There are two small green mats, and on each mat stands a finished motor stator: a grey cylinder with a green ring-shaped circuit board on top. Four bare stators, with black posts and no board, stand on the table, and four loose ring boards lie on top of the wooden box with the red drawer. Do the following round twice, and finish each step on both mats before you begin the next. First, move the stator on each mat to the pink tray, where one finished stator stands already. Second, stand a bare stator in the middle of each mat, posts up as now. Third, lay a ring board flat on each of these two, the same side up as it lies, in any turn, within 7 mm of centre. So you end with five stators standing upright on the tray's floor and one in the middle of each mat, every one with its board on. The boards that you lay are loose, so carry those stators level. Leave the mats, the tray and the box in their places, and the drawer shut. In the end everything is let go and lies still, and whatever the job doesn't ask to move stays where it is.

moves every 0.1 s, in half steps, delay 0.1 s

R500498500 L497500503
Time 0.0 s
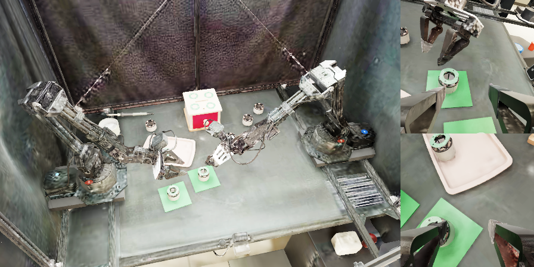C549 R510744432440578520447480417054 L487728412589546506484518597053

R498496500500498500500 L495498505
R488486489502484502500 L476498523498494500500
R474476478503470505500 L461496545498486502500
R464474469504462509500 L447498560498480502500
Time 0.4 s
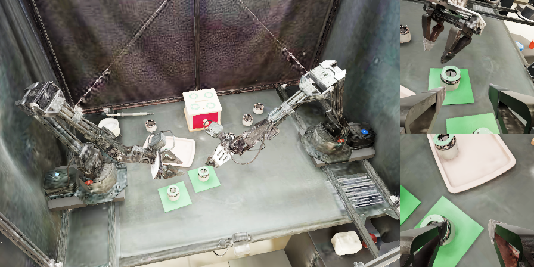C549 R509744431440578517453482414054 L485729414588546507483518597053

R456470469502460511500 L443498561498480502500
R455474471501458513500 L439500562498478500500
R457480474502458511500 L440500564500476500500
R457484472502458511500 L441500562500476500500
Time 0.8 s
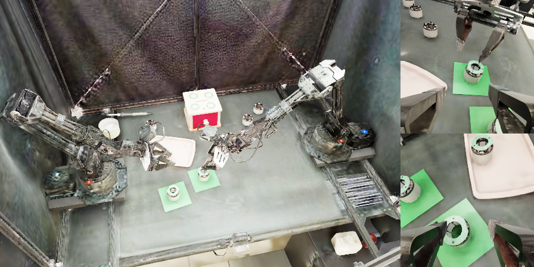C549 R504741425434575503478484404054 L475729424587547517472519594053

R457486472502458511500 L439500562502474500500
R459486472499460512500 L439500562502472500500
R463486475498468510500 L440502564502470502500
R469482485494480509500 L460502542502480502500
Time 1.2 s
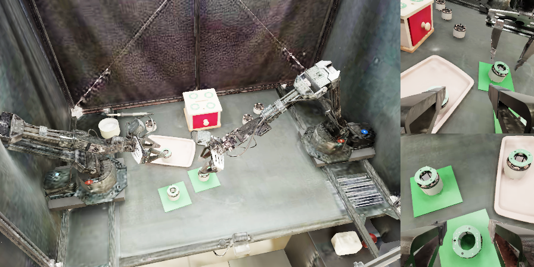C549 R500741420433573486509490401054 L464729434583547531457518589053

R473484486492486506500 L460500542502478502500
R474484490492488506500 L476500525502486500500
R470486487492484506500 L464500539502478502500
R472482489492488506500 L475498527502486502500
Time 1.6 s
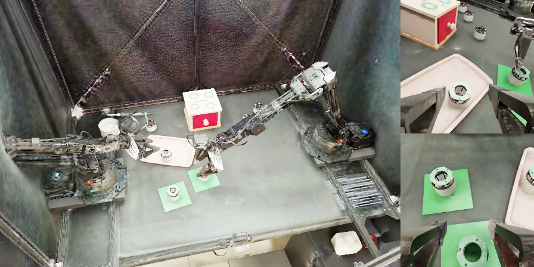C549 R497741416435572476526492404054 L458729440578548541447517583053

R466484486492482506500 L462498541501478506500
R463484483494474509500 L452500551500472510500
R460482479496468509500 L441500561496464518500
R458484478496470509500 L440492566494462519500
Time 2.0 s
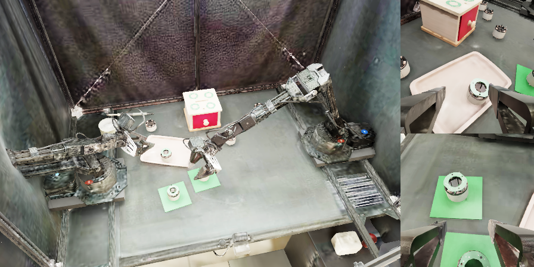C549 R493741413438570464544494411054 L450731447569552551435513575053

R460482479496472509500 L443488563489464522500
R462484477498472508500 L443490561485466523500
R465486482498476508500 L444494559478468524500
R468488487498480508500 L446492559476468523500
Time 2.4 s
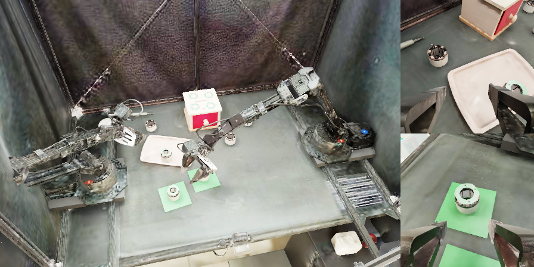C549 R489741408444568452562496422054 L440731457549565559419508558053

R470486489499484506500 L446494559474468523500
R472486488499486506500 L446492559474470523500
R473488492499488506500 L443494561473470521500
R474488496499490506500 L443494561473470519500
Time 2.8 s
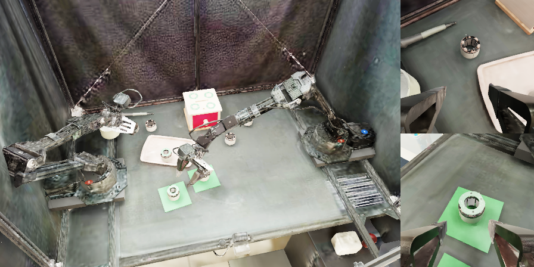C549 R485742405450568446571497430054 L430731466527580553409503542053

R480486499499496506500 L462494543483480511500
R483488502 L469496536486484507500
R483488502 L471494539486484507500
R483486502 L476496532488488506500
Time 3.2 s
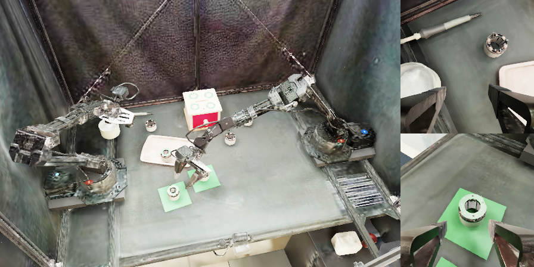C549 R484744404451568445574498433054 L423732472514588545405500531053

R485486501 L477498528491490504500
R485488501 L479498528493490503500
R486486499 L484494525496490501500
R487486503 L487496522495492503500
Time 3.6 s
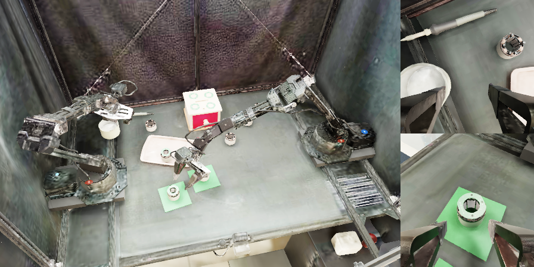C549 R483745404451568445574498433054 L420734476509592539403499526053

R490488500 L489498520496494501500
R488484499 L492496519
R490486500 L490496516500494500500
R492484500 L492496517
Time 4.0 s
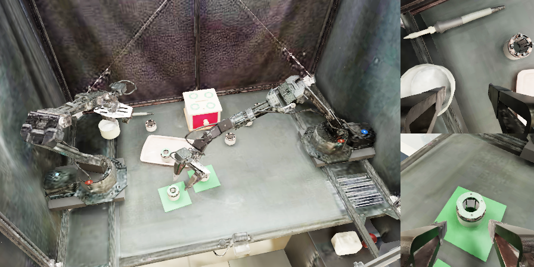C549 R483746404451568445574498433054 L418735477507593535403498524053

R490480500 L495498515
R490480500 L495500515502494498500
R489482502 L497502512
R492482500 L497502512
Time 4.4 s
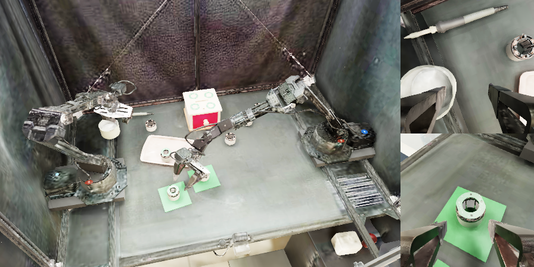C549 R483746404451567445574498432054 L418736478506594535403498523053

R493484503 L498500510
R496488501 L498498508
R496490501 L497496505
R498492502 L497496503
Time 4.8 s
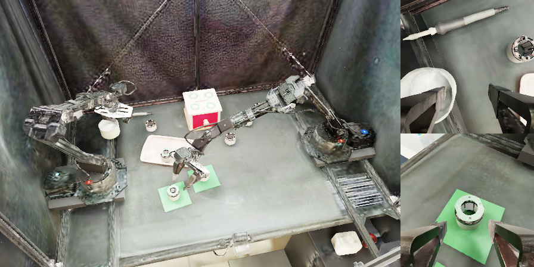C549 R482745404450567445573498432054 L418737479507593535403498523053

R498492502 L495496503
R500494502 L497494505
R500494502 L497496503
R500494502 L499496504
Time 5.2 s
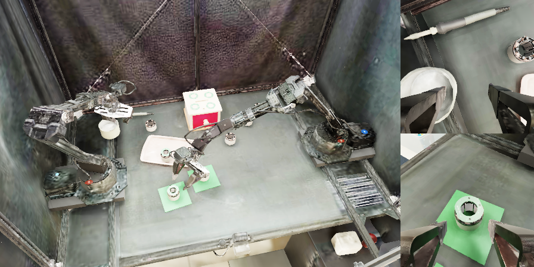C549 R482745404450566445573498432054 L417737479506593535402498522053

R500494502 L499496504
R500494500 L499496504
L500496502
L502496502
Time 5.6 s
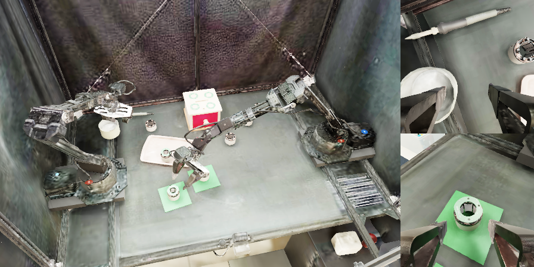C549 R482745404450566445573499432054 L417737479506593535402498521053

hold
hold
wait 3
R491516488
R481530477500498500500
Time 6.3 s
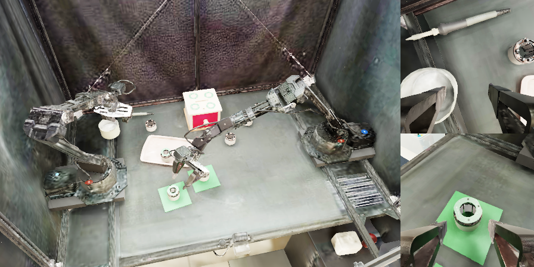C549 R481744404449566445573499432054 L417736479506593536402498521053

R476548472
R479564467
R486560464
R492556463501498494500
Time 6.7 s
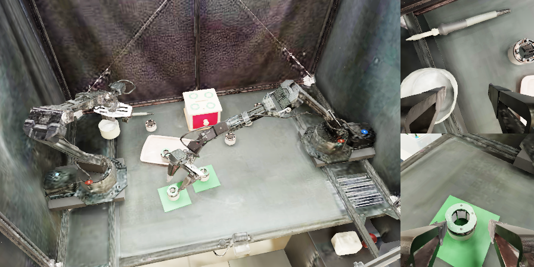C549 R477747402448565445573500432054 L417736479506593536402498521053

R496544472
R500536482
R502530484
R505528485
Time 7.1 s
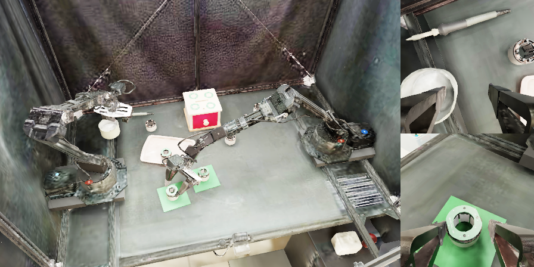C549 R475750400448565445573500432054 L417736479506593536402498521053

R505528487
R505526489
R507528489
R507518487
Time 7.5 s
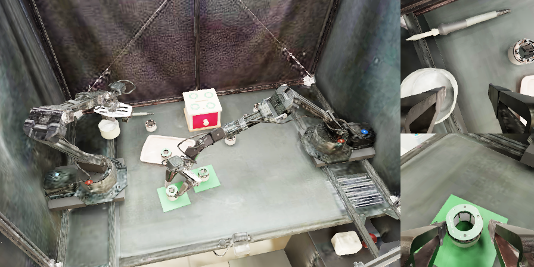C549 R475752399449566445573500432054 L417736479506593536402498521053

R504512491498498498478
R501504496498500500478
R502502498500498500487
R502504498500500500488
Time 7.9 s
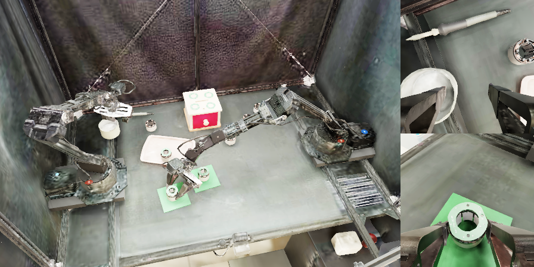C549 R475754398450566444573499432045 L417736479506593536402498521053

R500504500500500500488
R502500498
R502500498
R499476506
R496452509500504500490
R485436529500514500490
R472420549501524504490
